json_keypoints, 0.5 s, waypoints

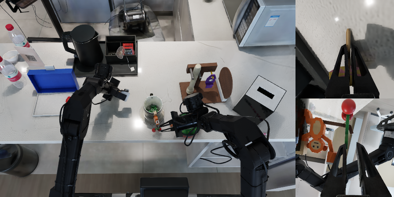R 317 -30 84, -4 84 -54, -96 -19 -22, 14. L 541 186 16, 41 -28 -87, -75 44 -49, 5. Camera 2 28 918, 48 1 -88, 1 -100 0
{"right": {"points": [322.3, -130.9, 149.0, 333.6, -26.9, 87.8, 300.6, -33.4, 80.4]}, "left": {"points": [492.5, 220.1, 119.9, 532.0, 191.5, 9.5, 550.4, 180.8, 21.6]}}

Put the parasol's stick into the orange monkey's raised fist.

{"right": {"points": [323.7, -157.1, 169.1, 335.4, -52.7, 108.5, 302.4, -59.2, 100.8]}, "left": {"points": [492.8, 219.8, 120.9, 534.2, 190.4, 11.7, 549.2, 181.7, 21.6]}}
